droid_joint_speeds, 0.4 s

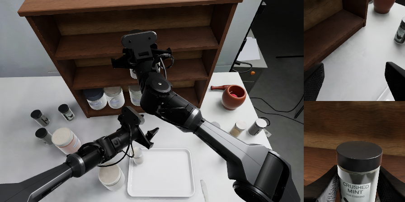R joints 55 108 -110 -70 40 69, 462 18 439, 98 18 -12, 18 -98 0, 43. L joints -35 90 -50 36 -6 -33, 336 3 176, 57 -67 -48, -76 -65 1, 74. Camera 9 -3 778, 58 -2 -81, -6 -100 -2

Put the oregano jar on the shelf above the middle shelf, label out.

[0.00, 0.01, -0.02, 0.00, 0.00, -0.01, 1.00, 0.00, 0.49, -0.30, 0.51, -0.48, -0.29, 0.26]
